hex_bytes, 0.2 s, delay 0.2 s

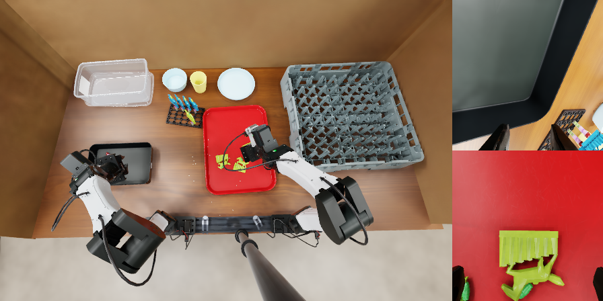R 115 836 286, -21 88 44, 90 0 43, 87. L -398 776 204, 0 84 55, -29 -52 80, 29. Camera 895, 0 95 31, 100 0 0

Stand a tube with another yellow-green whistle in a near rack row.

8008008008008008000F38918257FF87884D635ABB
